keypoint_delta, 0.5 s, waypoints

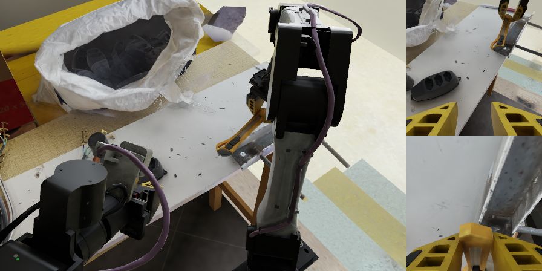R 132 621 567, -21 98 -7, 72 11 -68, 24. L -101 511 313, 35 50 79, 92 0 -40, 29. Camera 701, 0 78 63, 100 0 0

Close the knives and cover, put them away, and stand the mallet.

R575488529530505480491497509 L500500500504500498496500502
